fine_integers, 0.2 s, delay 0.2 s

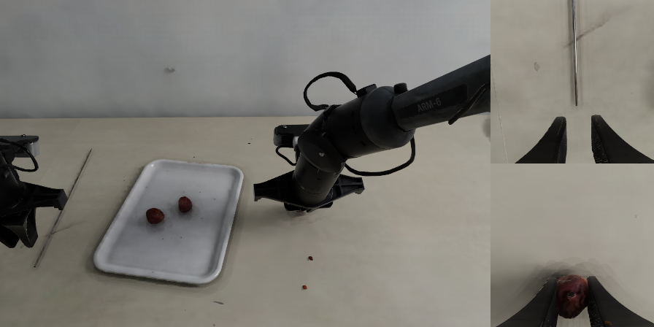R 425 -113 23, 41 3 -91, 7 -100 0, 21. L 335 297 63, 1 0 -100, 3 -100 0, 20. Camera 1 -18 459, 77 -1 -63, -2 -100 -1
42482,-11295,2281,-30539,-1012,-6553,2125,33453,29677,6303,-31388,-401,-128,2011

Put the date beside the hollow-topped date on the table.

42116,-10981,3093,-30541,-1170,-6606,4408,33448,29702,6298,-31388,-402,-125,2044
